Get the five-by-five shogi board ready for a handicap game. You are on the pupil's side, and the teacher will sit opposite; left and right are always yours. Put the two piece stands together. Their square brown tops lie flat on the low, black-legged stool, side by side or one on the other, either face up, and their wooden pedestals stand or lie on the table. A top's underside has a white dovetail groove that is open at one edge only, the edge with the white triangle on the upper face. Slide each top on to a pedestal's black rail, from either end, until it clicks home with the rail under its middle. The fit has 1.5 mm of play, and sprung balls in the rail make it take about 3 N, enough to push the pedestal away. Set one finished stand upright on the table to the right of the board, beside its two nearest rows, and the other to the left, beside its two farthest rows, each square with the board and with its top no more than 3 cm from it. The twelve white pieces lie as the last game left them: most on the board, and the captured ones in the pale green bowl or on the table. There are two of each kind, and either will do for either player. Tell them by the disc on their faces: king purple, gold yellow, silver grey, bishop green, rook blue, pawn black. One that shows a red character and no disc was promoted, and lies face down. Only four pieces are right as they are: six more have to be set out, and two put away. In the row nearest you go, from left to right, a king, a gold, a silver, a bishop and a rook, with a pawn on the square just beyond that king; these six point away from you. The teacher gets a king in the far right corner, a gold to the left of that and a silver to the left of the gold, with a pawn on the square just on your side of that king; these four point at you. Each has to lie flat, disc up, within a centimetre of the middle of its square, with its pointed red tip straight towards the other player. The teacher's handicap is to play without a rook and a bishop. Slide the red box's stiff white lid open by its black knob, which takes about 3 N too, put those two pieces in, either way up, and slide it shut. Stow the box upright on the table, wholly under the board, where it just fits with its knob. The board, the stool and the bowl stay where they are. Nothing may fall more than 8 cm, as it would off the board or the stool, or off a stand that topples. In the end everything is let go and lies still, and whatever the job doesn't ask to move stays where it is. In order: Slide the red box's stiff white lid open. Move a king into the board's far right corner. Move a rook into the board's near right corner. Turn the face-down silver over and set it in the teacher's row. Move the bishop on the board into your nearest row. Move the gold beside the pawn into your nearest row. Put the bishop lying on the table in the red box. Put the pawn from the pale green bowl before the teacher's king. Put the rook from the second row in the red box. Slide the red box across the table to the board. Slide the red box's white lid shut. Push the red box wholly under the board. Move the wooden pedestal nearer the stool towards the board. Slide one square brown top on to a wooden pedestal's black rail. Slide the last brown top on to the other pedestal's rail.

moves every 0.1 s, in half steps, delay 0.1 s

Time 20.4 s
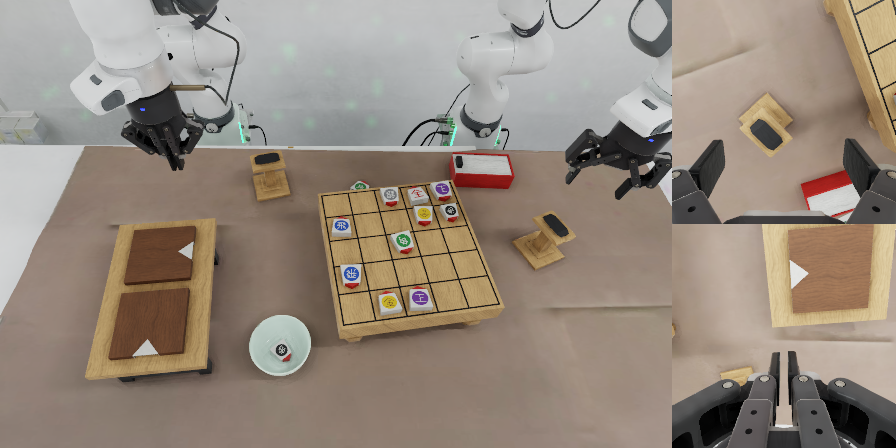C554 R439642387501600501400501497008e420584504 L621651380488599497407490534087e621585502

R560522538496478498500 L490532556494522516500
R562522538496478498500 L490532558494522516500
R566524540496478498500 L488532560492524518500
R578526544496476498500 L486536566492528518500
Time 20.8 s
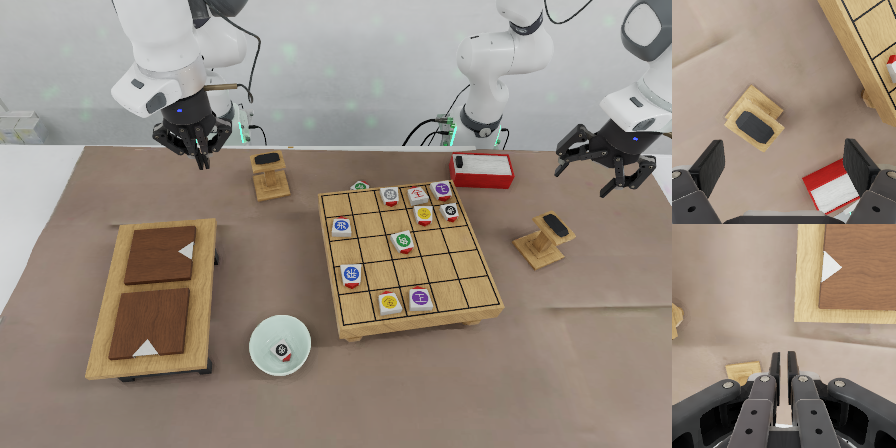C554 R449646391500600501401500487008e421584507 L620656388482598499413484546087e621585507

R564520538496480498500 L488528554492520516500
R566520538496480496500 L486530556492522516500
R566522540496478496500 L484532558492524518500
R576526542496476496500 L482538564492528520500
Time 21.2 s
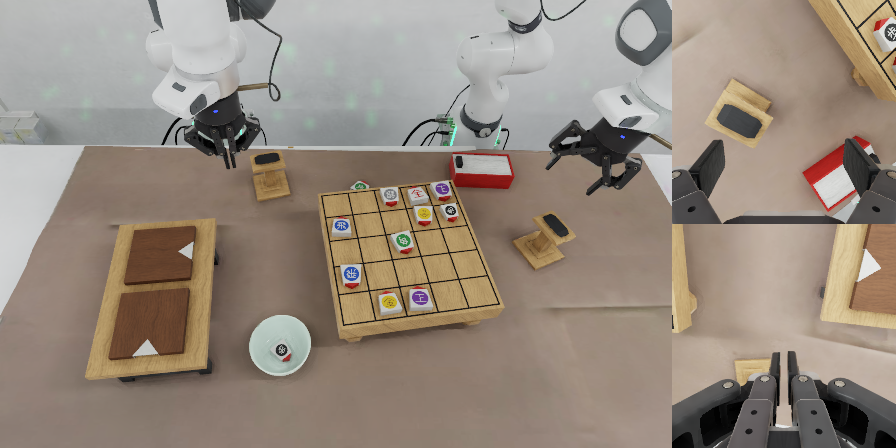C554 R460650395499600501403499477008e422583508 L620662395475597502421479557087e621584512

R560520538496480496500 L484528552492520516500
R564520538496478496500 L484530554492520516500
R566520540496478496500 L480530556490524518500
R576524544496476496500 L478536564488528520500
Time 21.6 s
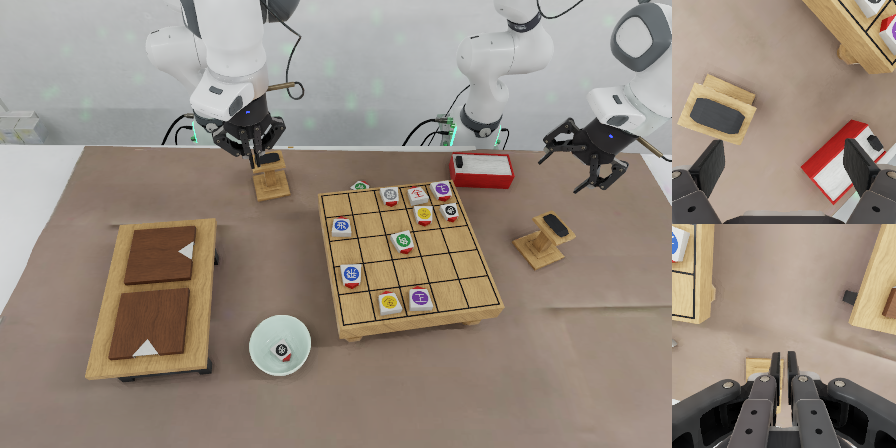C554 R470654399499600500405499468008e423583509 L620668403470595505430474567087e621584517

R562520538498480496500 L482526552490520518500
R564520538498478496500 L482528554488520518500
R568522536498478496500 L480528556486522520500
R578526538498476496500 L478534560484524522500
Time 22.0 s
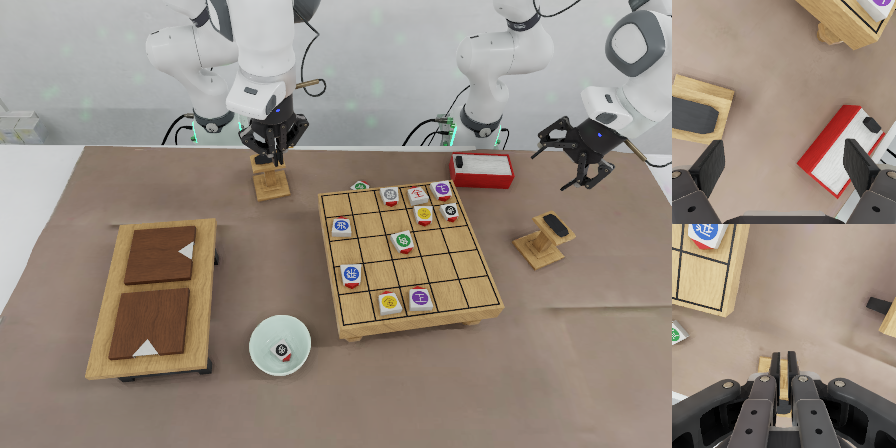C554 R480657404499600500409499459008e424583510 L619674411464593508441471576087e622585521

R564522530498480496500 L478526550486518518500
R568526530500480496500 L478528550486518518500
R572530528500478496500 L478530554484520520500
R584534528500474496500 L478534558482524524500
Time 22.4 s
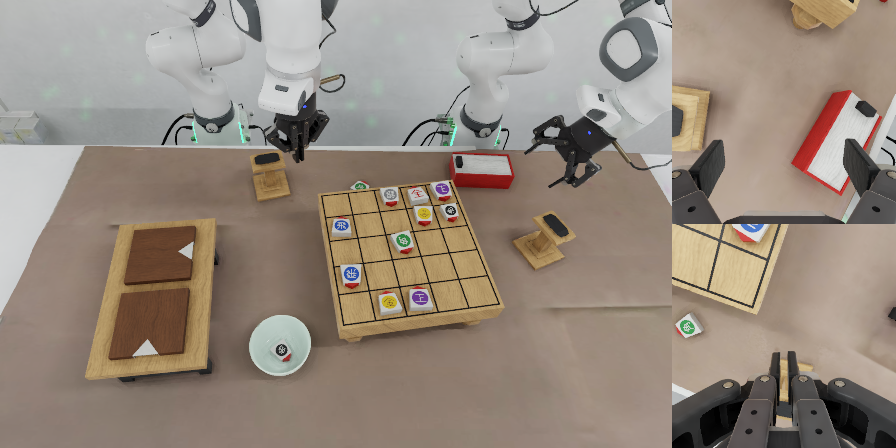C554 R490660410499600499413498451008e425584510 L618679418458590510453469583087e623585525

R570530522500480496500 L480526546484516520500
R572530524500478496500 L478526548484516520500
R574530524500478496500 L476528550482518520500
R582530528500476496500 L476532558482522522500
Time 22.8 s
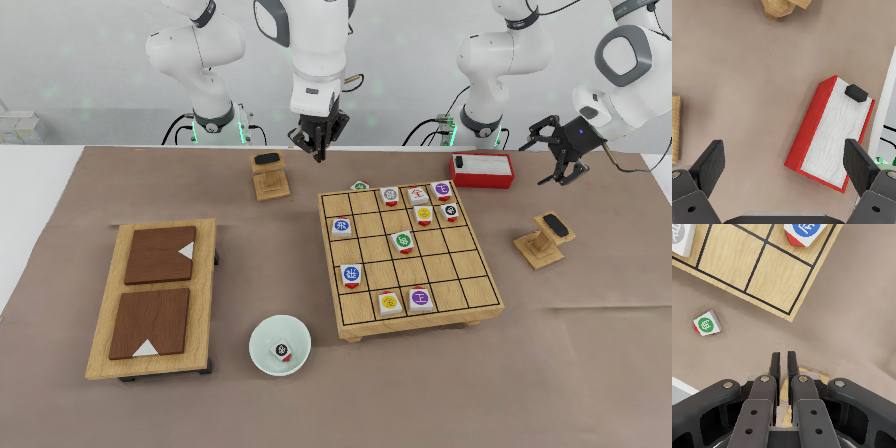C554 R501664414499600499418499442008e427584508 L618685426451587511465469589087e624586528

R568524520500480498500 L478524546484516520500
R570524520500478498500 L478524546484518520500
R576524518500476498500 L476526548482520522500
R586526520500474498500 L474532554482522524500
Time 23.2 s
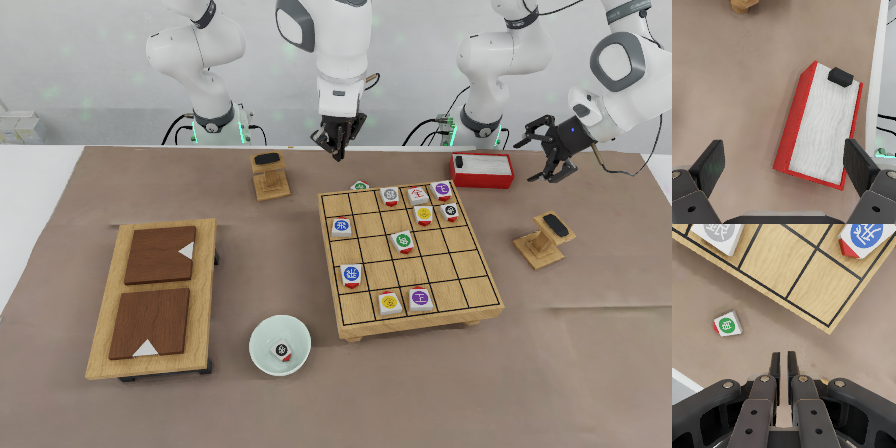C554 R511668419500600500424500435008e430585506 L617690434446583513478471593087e625586531

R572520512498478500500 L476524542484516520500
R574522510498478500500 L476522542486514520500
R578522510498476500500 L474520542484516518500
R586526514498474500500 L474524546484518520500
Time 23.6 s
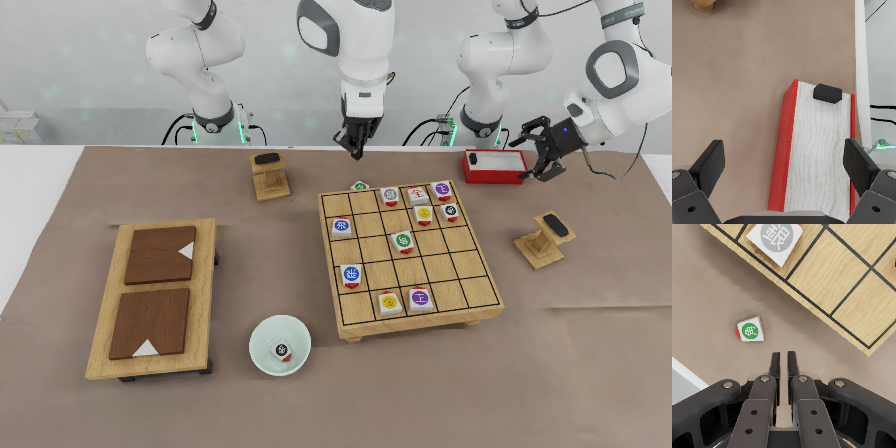C554 R521672424501600501431501428008e433586503 L616696441441579516491474596087e626587532

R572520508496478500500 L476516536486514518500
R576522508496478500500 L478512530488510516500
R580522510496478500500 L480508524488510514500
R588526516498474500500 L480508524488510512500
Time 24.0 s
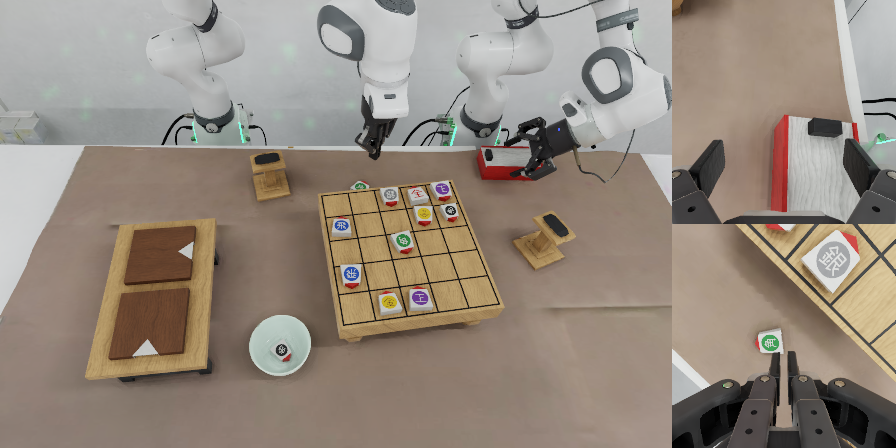C554 R531676428500600501438501421008e437587499 L615700447437575518500477597087e627587533

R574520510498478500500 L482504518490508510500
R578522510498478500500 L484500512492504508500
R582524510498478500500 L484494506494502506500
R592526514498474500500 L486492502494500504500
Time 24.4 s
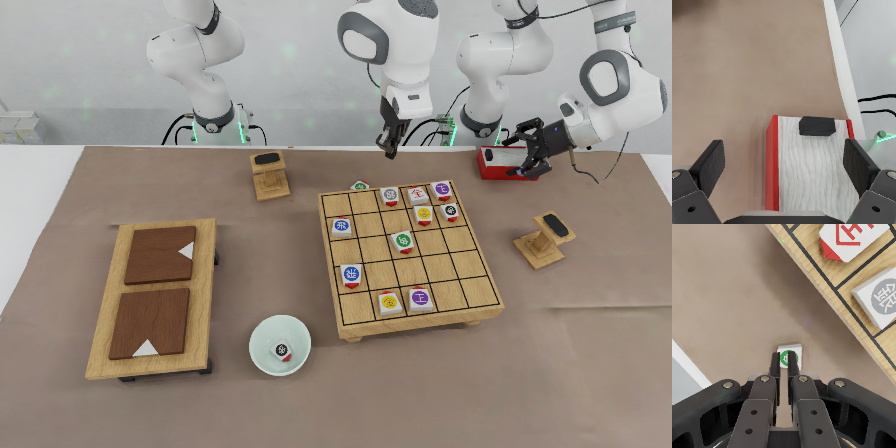C554 R541680432500600501446501416008e441590494 L615702449435574519505479598087e628587533

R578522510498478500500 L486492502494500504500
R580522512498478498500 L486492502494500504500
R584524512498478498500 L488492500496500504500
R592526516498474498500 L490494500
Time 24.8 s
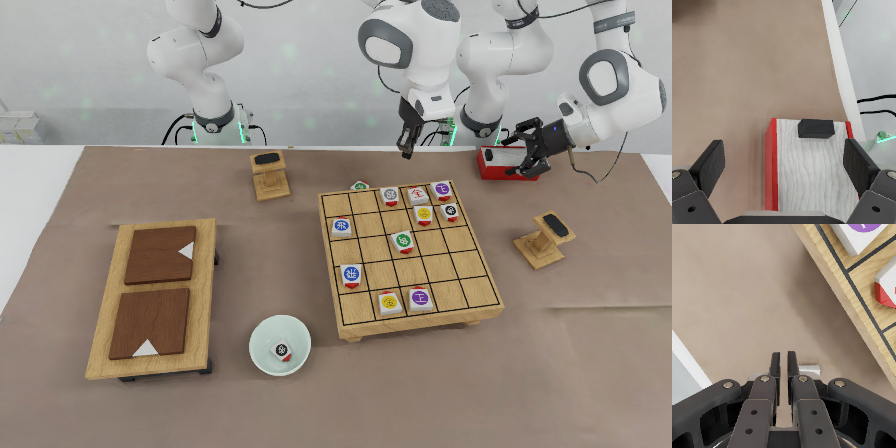C554 R552683436500600501454500411008e447594490 L614702449435573519506480598087e628587534

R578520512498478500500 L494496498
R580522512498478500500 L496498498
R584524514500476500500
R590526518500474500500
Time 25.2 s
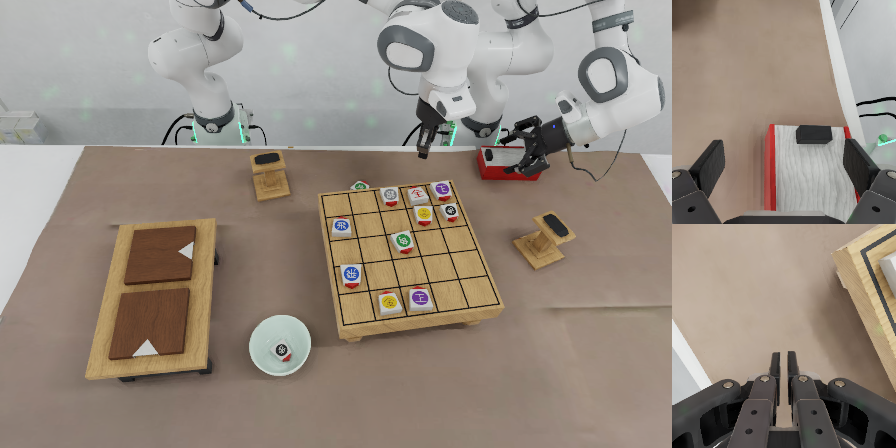C554 R562687440500600500463500407008e453598486 L613701450434573518506482598087e629588536

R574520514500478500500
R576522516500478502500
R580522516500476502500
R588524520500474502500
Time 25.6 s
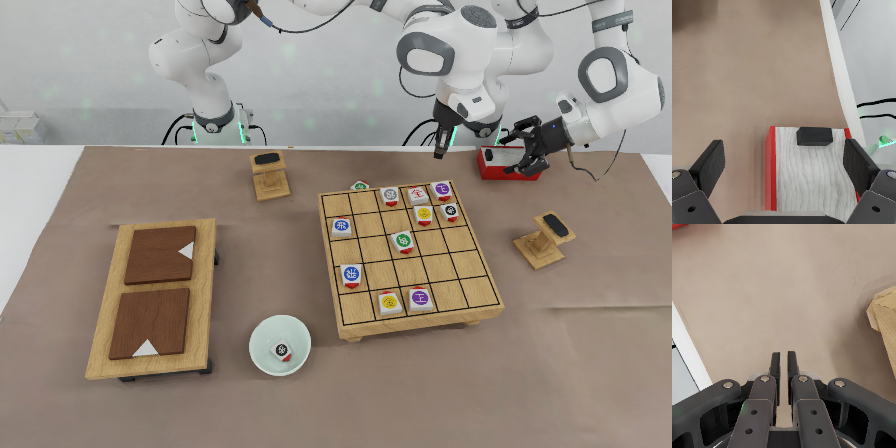C554 R573691444501600500473500404008e461604483 L613701449434573517506482598087e629588536

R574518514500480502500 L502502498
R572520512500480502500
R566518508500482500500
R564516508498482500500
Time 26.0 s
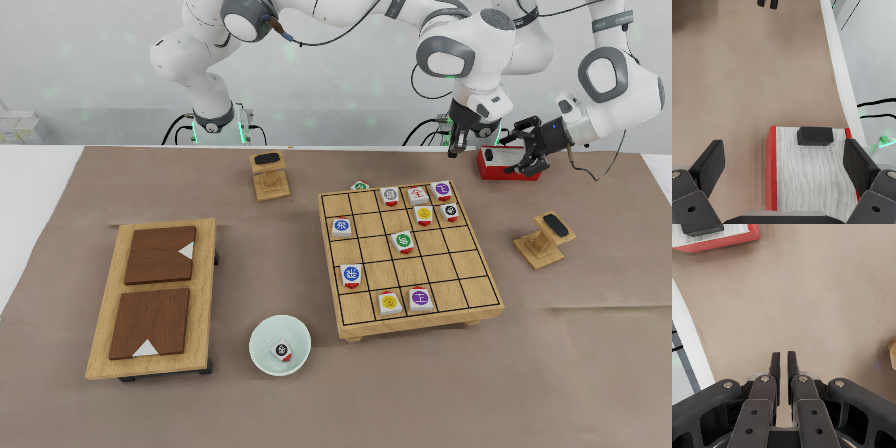C554 R583695448500600501482501402008e468612482 L613701449434573517506482598087e629588536

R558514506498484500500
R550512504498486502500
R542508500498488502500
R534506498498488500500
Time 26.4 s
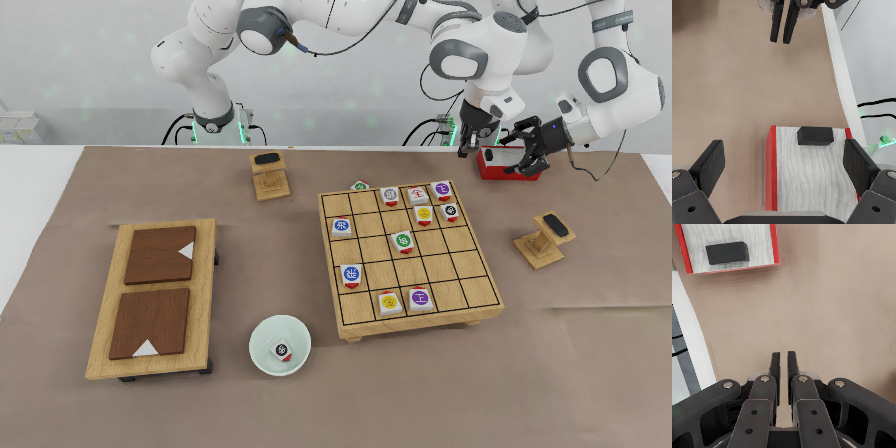C554 R590697451500600501488501401008e474618481 L613701449434573517506482598087e629588536

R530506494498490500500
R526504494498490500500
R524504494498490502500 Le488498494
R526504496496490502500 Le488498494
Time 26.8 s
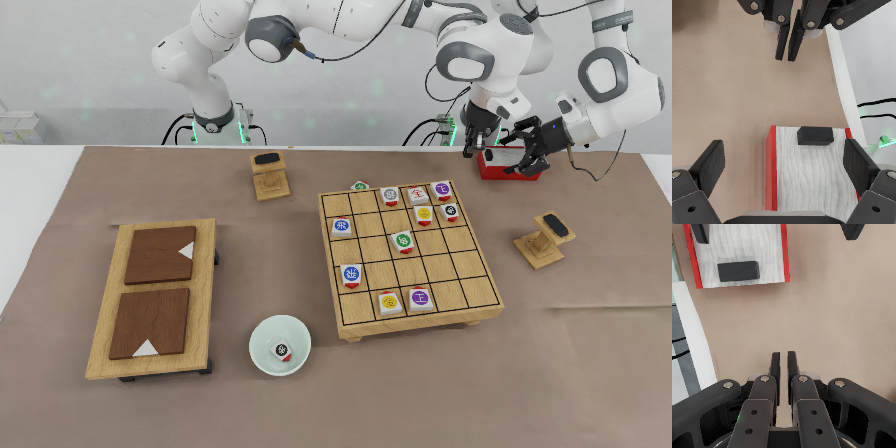C554 R593698452500600502491502400008e477622482 L613701449434573517506482598087e629588536

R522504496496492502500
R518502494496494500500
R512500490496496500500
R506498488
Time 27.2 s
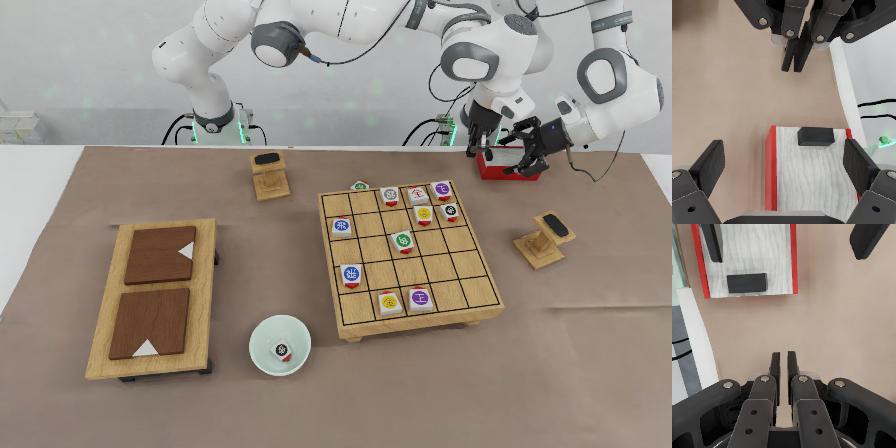C554 R596699453500600502493502400008e480625482 L613701449434573518505481598087e628587535

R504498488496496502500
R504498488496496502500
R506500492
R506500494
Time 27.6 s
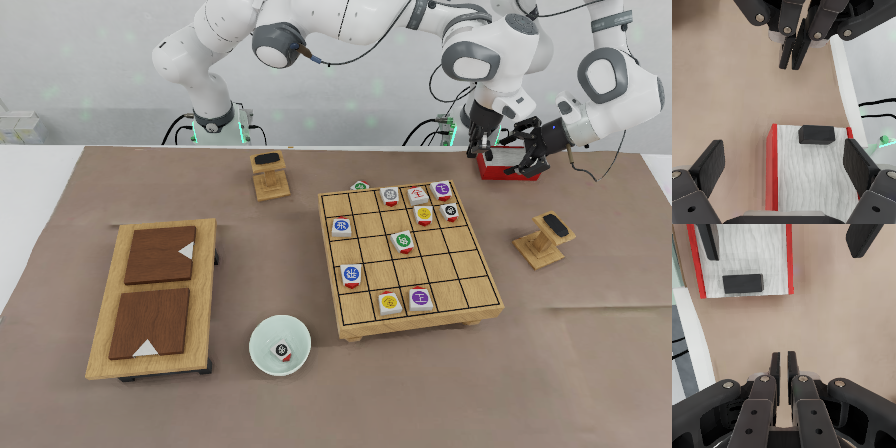C554 R596699452500600501494501400008e480626482 L613701449434573517505481598087e628587535

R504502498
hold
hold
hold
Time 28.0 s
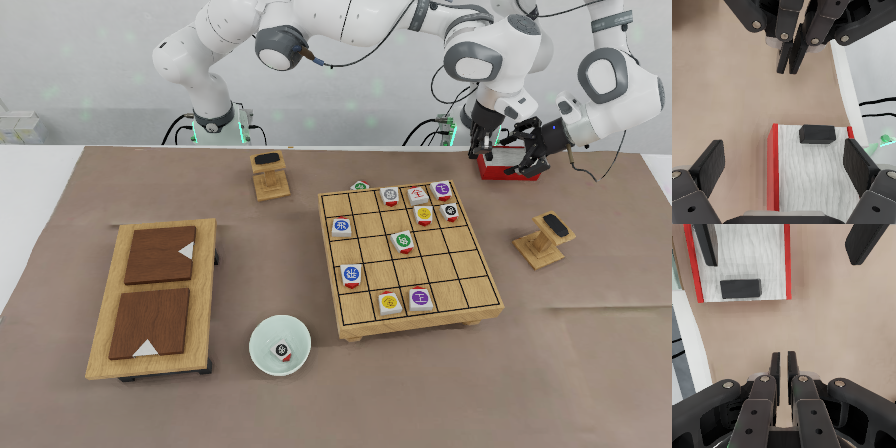C554 R597699452499600500494500400008e481627483 L613701449434573517505482598087e628587535

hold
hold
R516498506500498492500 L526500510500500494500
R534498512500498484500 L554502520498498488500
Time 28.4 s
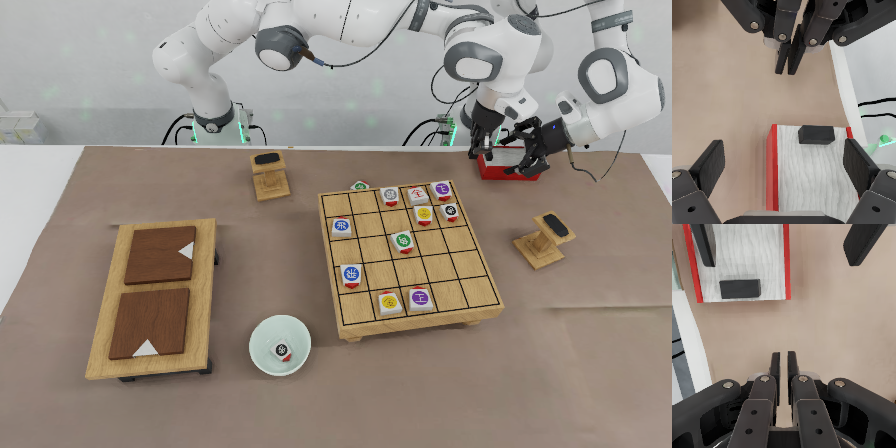C554 R597699451500600500494500400008e481627483 L613701449434573517506482598087e627587535

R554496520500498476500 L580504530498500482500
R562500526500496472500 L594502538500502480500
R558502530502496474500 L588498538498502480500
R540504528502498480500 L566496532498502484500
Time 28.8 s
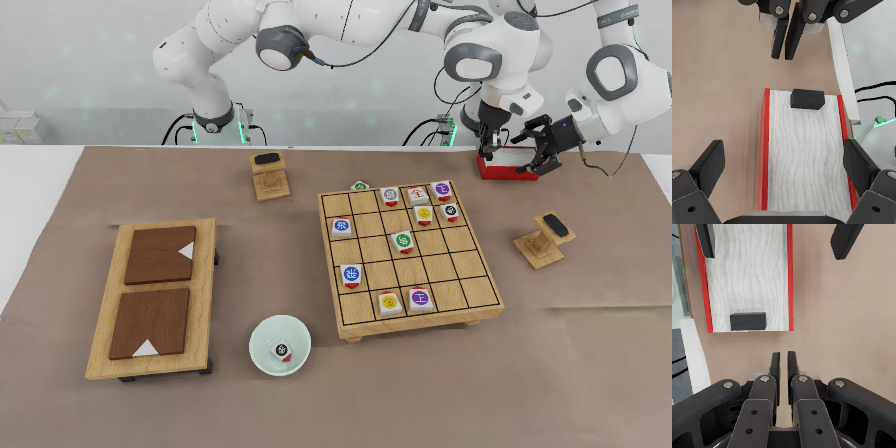C554 R604698452510599498496499400008e481627483 L623702451438577517503481598087e626587535

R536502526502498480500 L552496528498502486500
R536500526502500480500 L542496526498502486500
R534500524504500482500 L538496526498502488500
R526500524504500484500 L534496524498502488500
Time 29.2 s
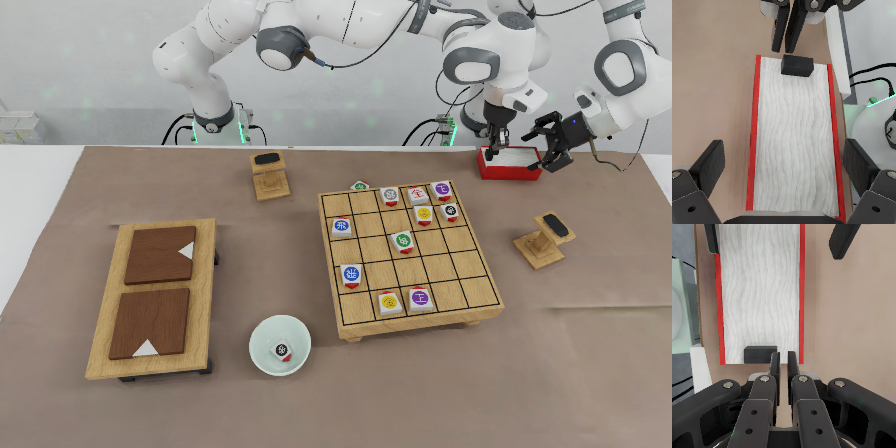C554 R611698454519598498498498400008e481627483 L630702454442580517502481598087e624587536

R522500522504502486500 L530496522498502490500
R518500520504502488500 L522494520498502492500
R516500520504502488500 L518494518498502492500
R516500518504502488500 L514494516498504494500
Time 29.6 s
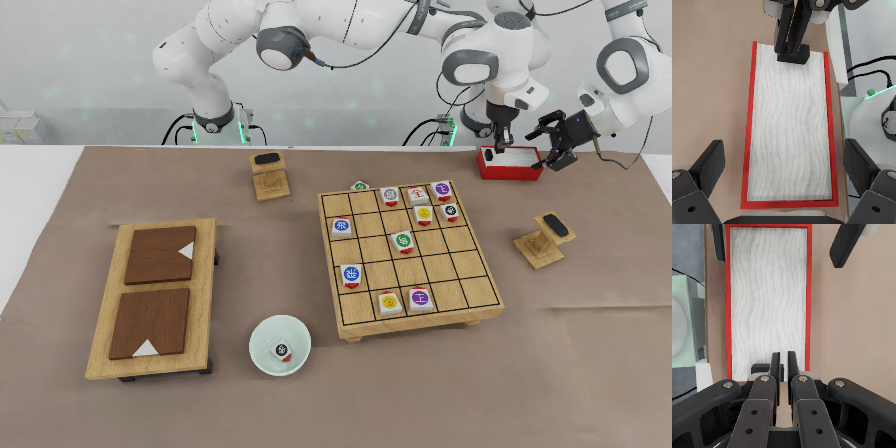C554 R615698456525597498499498400008e482627483 L633702455443581517501481598087e624588537

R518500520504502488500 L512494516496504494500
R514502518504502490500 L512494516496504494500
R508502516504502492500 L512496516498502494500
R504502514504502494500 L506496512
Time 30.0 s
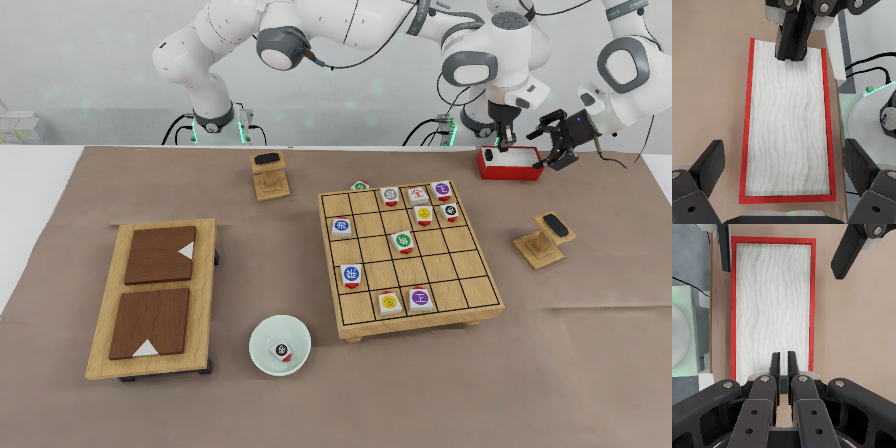C554 R617697457528596498500498400008e482627483 L634702455444581517502481598087e624588537

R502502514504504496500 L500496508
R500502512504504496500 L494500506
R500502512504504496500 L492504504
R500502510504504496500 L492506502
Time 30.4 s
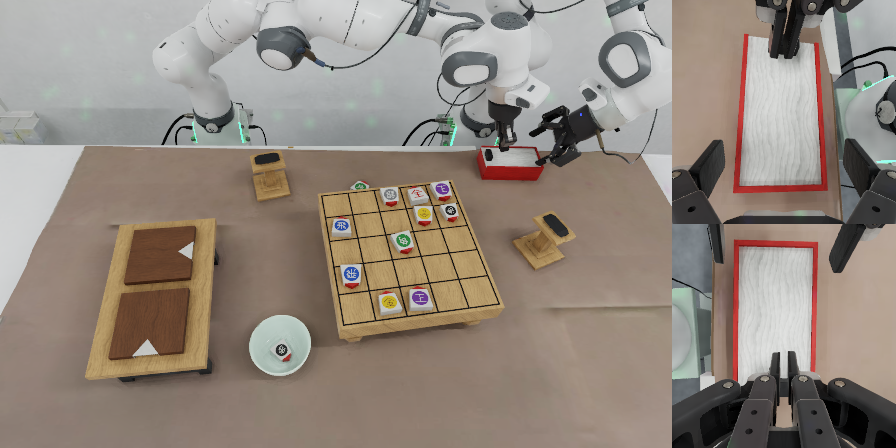C554 R618698457529596498500498400008e481627483 L635701457445582516503482598087e624589540

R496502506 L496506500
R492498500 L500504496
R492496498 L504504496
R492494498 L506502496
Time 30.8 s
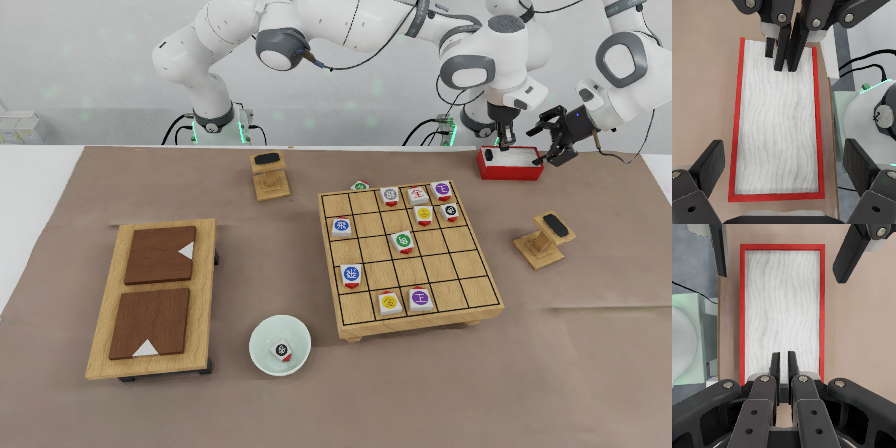C554 R619699459531595500498500400008e481627483 L634701457445582517502481598087e624589541

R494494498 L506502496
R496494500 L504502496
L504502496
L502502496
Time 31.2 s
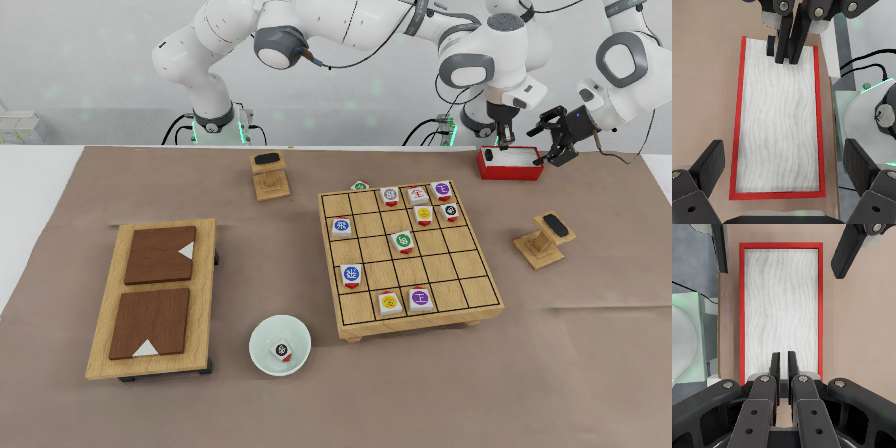C554 R618698459531595499498500400008e480626482 L634701457446582516502482598087e624589541

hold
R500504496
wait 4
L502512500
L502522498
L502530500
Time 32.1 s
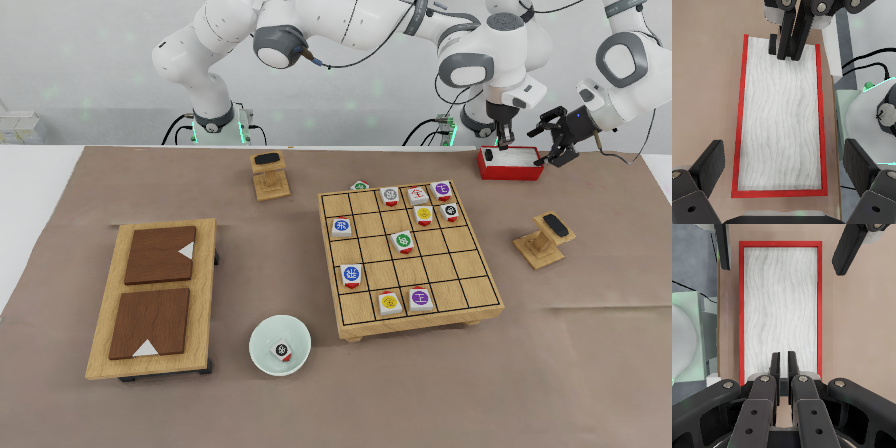C554 R618698458531595499498500400008e480626482 L634702456446583516502482598087e624589541

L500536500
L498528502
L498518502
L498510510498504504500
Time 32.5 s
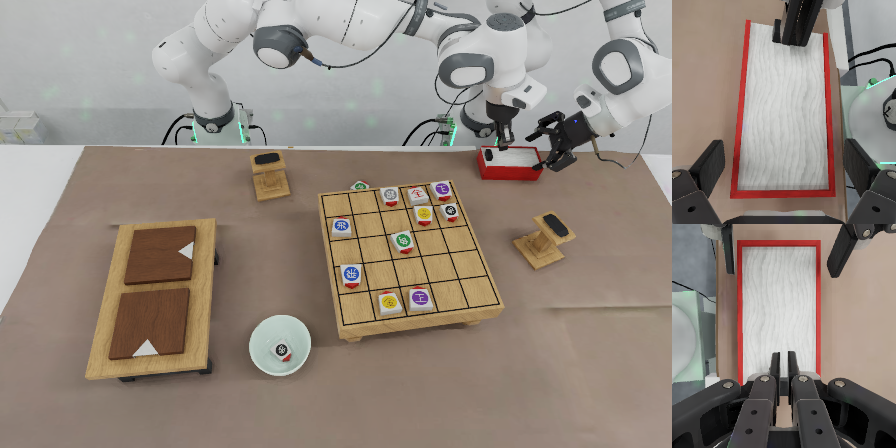C554 R617698458531595499498500400008e480626482 L635706456447583517500481598087e625588538

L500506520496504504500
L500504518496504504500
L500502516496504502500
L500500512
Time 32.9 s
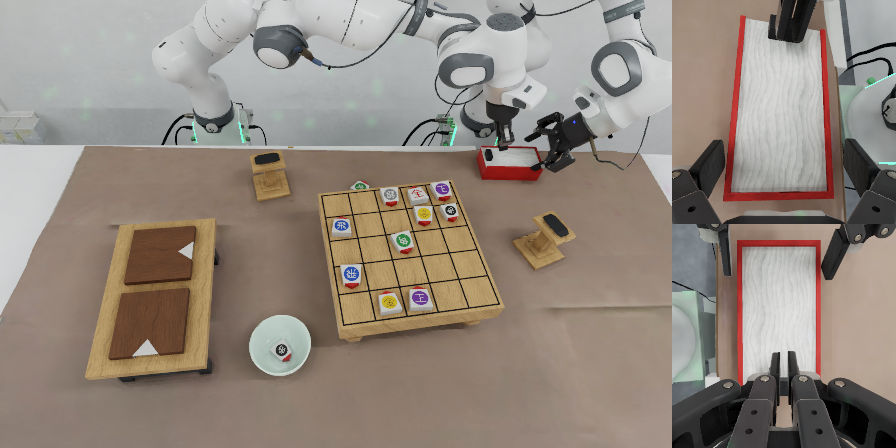C554 R617698458531595499498500400008e480626482 L635707458446583517501480598087e625588538

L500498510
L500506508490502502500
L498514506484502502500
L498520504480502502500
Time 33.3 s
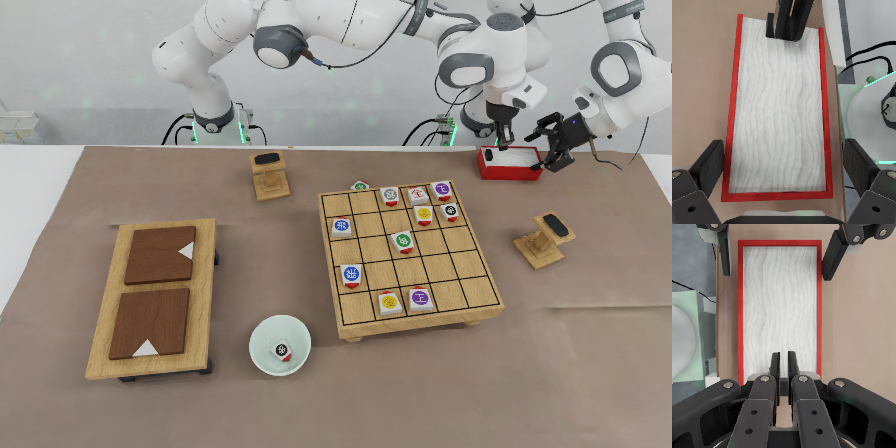C554 R617698458531595499498499400008e480626482 L635707458446583517502481598087e625588538

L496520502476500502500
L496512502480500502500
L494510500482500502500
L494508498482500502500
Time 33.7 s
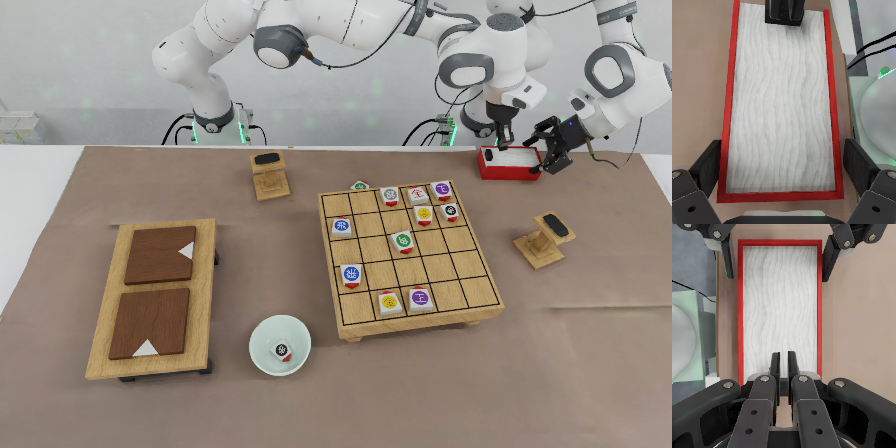C554 R617698458530595499498499400008e480626483 L635711458447584512503488599087e625589540

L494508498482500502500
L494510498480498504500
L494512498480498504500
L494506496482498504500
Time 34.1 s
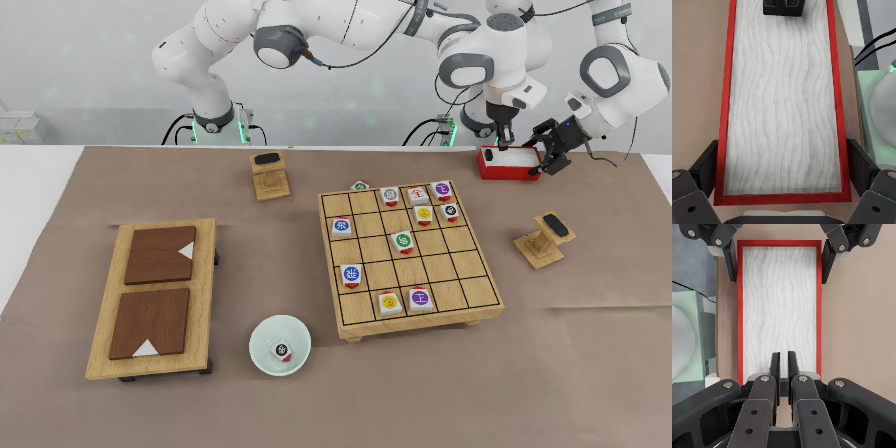C554 R618698458531595499498499400008e480626482 L636714458447585507504494600087e625589541

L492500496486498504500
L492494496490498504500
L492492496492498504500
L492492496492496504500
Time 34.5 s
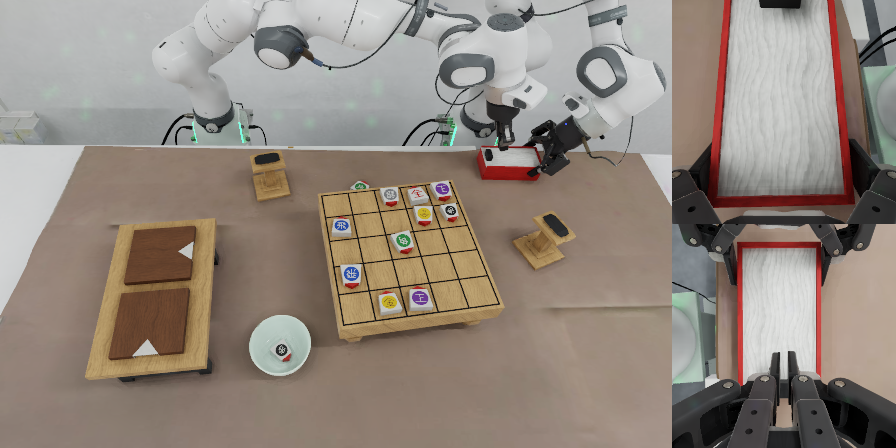C554 R618698458531595499498500400008e480626482 L636715458447585504504498600087e625590543

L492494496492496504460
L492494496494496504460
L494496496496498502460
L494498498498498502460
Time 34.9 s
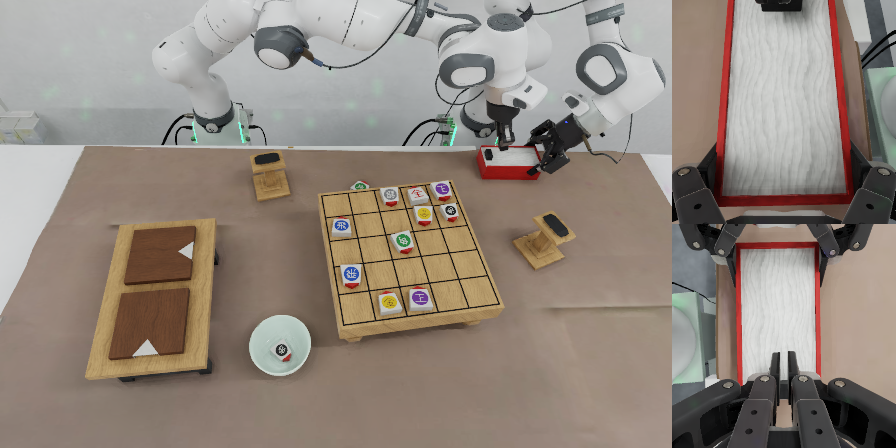C554 R618698458531595499498500400008e480626483 L635714457446584501503501600081e624590545

L496500496500500502460
L500498498500500500460
hold
hold
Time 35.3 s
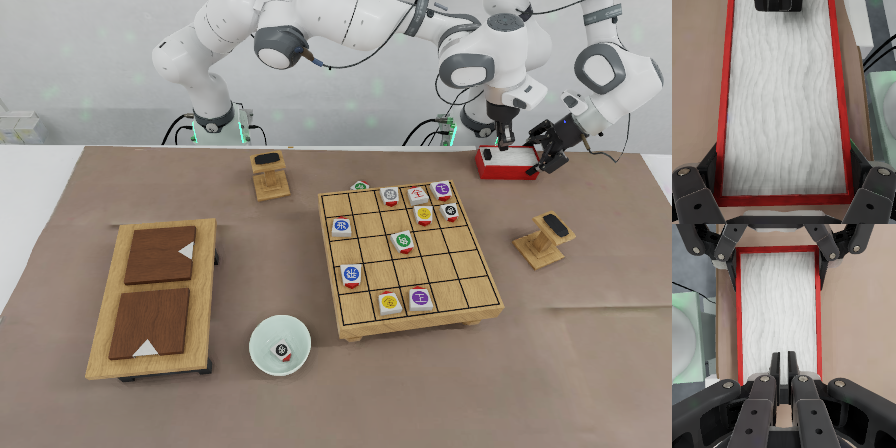C554 R618698458531595499498500400008e480626482 L634714457445584500502502600081e624591546

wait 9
R498512502
R496526500500498500500
R496536500
R494544500500496500500
R496534500
R498522498
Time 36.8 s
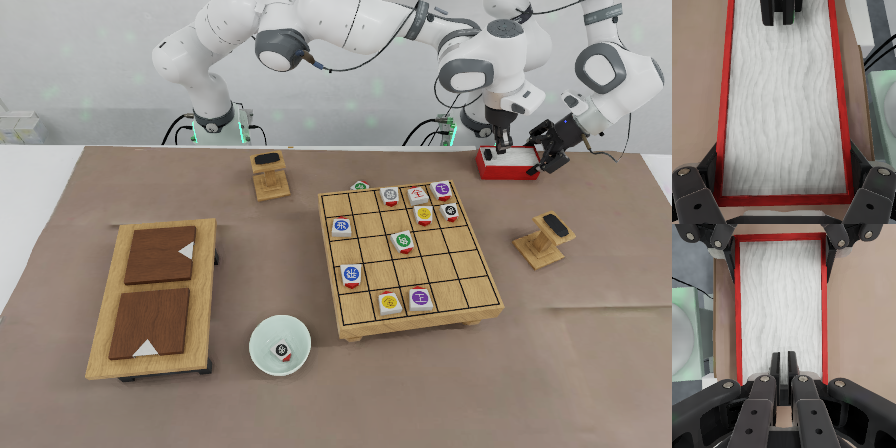C554 R617702458529596500499500400008e481627482 L635714457446584500502502600081e624591546

R498510498
R498504498
R478504498
R458504498
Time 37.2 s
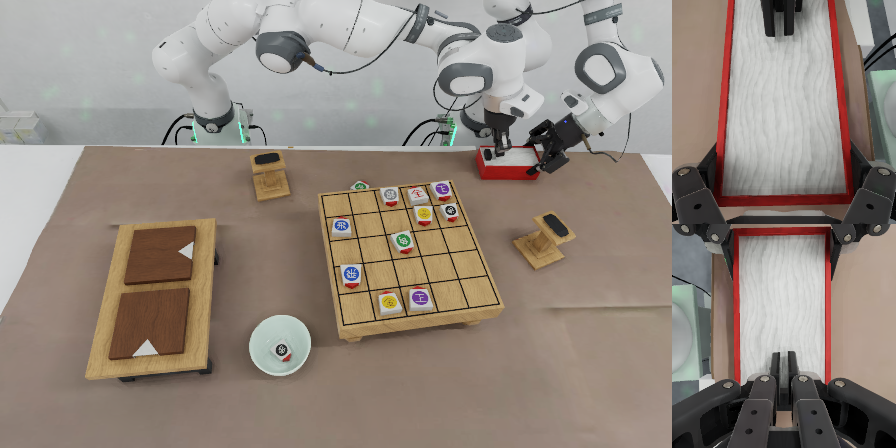C554 R618704459529596500499501400008e481628482 L635714457446584500502502600081e624591546

R432502498
R414496498
R402490502
R394492508
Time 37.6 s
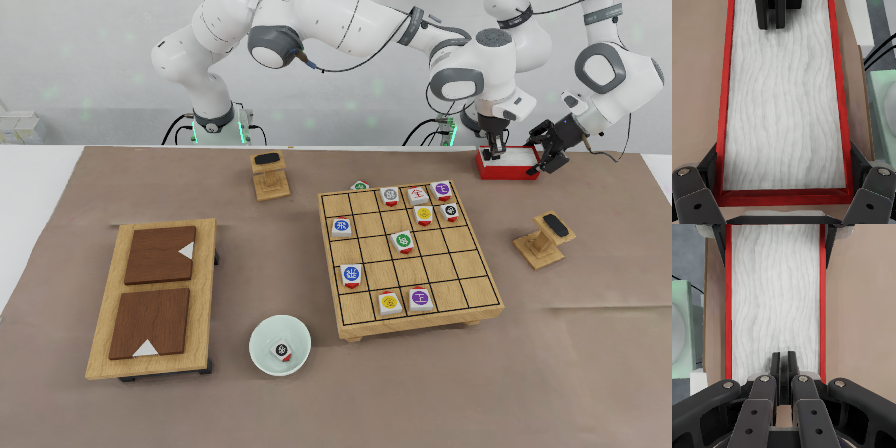C554 R614705457532595499500499400008e477623480 L635714457446584500503502600081e624591546

R388496510
R386498512
R406498512
R410498512
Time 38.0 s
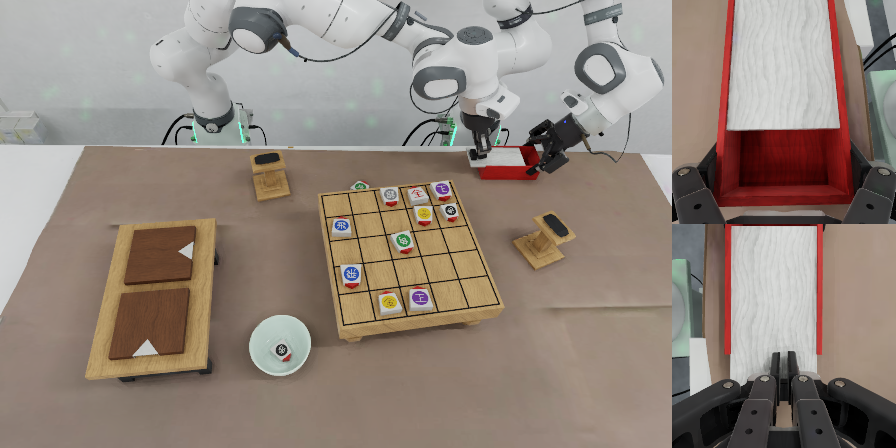C554 R604704457532595499500498400008e470615480 L634714457446584500503502600081e624591546

R418498512
R424500512
R432500512
R436500512
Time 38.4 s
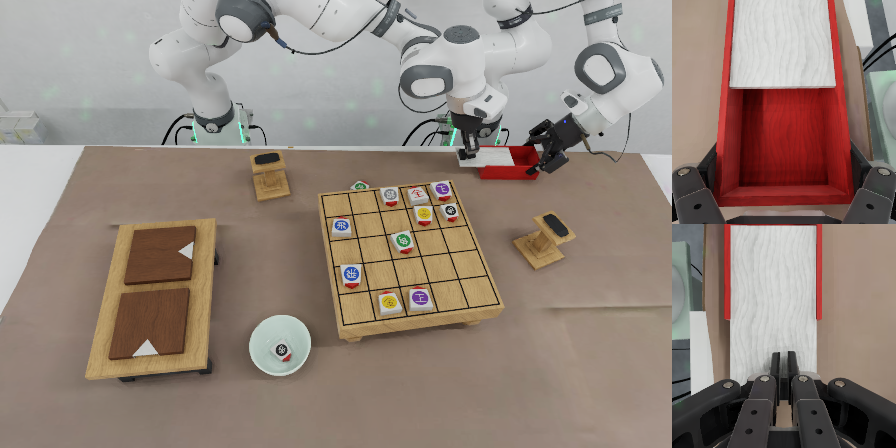C554 R597704457532595498500498400008e465609480 L634714457446584500503501600081e624591546

R440500512
R442498512
R444498512
R444498512
